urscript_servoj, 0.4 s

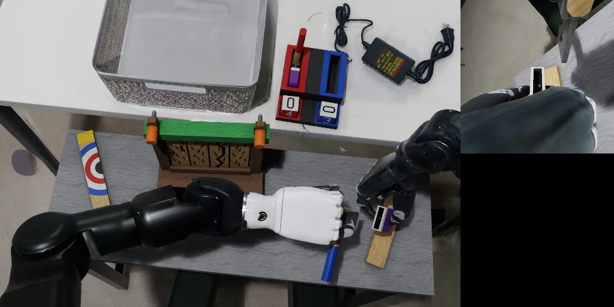R joints -85 -42 107 15 17 -15 47, 373 -198 23, -71 -17 -68, 38 73 -57, 15, tips -29 90 166, -31 131 175, -32 98 117, -51 101 113, -69 103 108. L joints -51 21 -66 3 76 -15 21, 359 -113 83, 38 -64 -67, -36 -77 53, 14, tips -12 102 167, -14 138 177, 0 104 118, 20 108 119, 38 109 119. Camera 150 50 875, 36 3 -93, 8 -100 0
servoj([-1.4759, -0.7308, 1.8658, 0.2578, 0.2979, -0.2641, 0.8164]) # right
rq_move(214) # right
set_thumb([-0.029, 0.090, 0.166]) # right
set_index([-0.031, 0.131, 0.175]) # right
set_middle([-0.032, 0.098, 0.117]) # right
set_ring([-0.051, 0.101, 0.113]) # right
set_little([-0.069, 0.103, 0.108]) # right
servoj([-0.8864, 0.3661, -1.1433, 0.0600, 1.3345, -0.2657, 0.3722]) # left
rq_move(217) # left
set_thumb([-0.012, 0.102, 0.167]) # left
set_index([-0.014, 0.138, 0.177]) # left
set_middle([0.000, 0.104, 0.118]) # left
set_ring([0.020, 0.108, 0.119]) # left
set_little([0.038, 0.109, 0.119]) # left

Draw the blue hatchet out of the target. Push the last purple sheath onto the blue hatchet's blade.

servoj([-1.4885, -0.7243, 1.8517, 0.2450, 0.2854, -0.2553, 0.8349]) # right
rq_move(255) # right
servoj([-0.9515, 0.3295, -1.1874, 0.1323, 1.2535, -0.2499, 0.4469]) # left
rq_move(255) # left
